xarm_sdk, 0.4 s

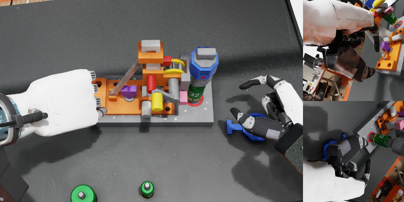R 359 -150 96, 49 75 -45, 86 -51 8, 38, tips 11 78 184, 0 131 184, -11 82 116, -28 85 117, -46 87 119. L 360 124 131, 40 5 -92, -4 100 4, 41, tips 6 -74 186, -4 -132 182, -16 -83 118, -33 -83 117, -51 -87 118. Camera 94 36 769, 39 -5 -92, -14 -99 0
right.set_servo_cartesian([358.9, -149.9, 95.7, 170.2, -62.9, 68.0])
right.set_gripper_position(342)
right.move_thumb(10.6, 78.1, 184.2)
right.move_index(-0.3, 131.5, 183.7)
right.move_middle(-10.7, 82.4, 116.3)
right.move_ring(-28.1, 84.8, 117.1)
right.move_little(-46.0, 87.2, 119.0)
left.set_servo_cartesian([360.1, 124.3, 131.0, 177.8, 23.5, -178.4])
left.set_gripper_position(352)
left.move_thumb(5.8, -73.9, 185.6)
left.move_index(-4.0, -132.2, 181.5)
left.move_middle(-15.6, -83.2, 117.6)
left.move_ring(-33.0, -83.3, 116.8)
left.move_little(-50.8, -87.1, 118.0)

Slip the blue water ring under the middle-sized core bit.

right.set_servo_cartesian([339.5, -202.5, 73.0, 171.1, -44.2, 72.9])
right.set_gripper_position(255)
right.move_thumb(10.6, 79.7, 183.8)
right.move_index(-0.3, 127.1, 182.9)
left.set_servo_cartesian([359.8, 124.2, 130.9, 177.8, 23.5, -178.4])
left.set_gripper_position(399)
left.move_thumb(5.8, -74.8, 185.4)
left.move_index(-4.0, -131.5, 181.4)
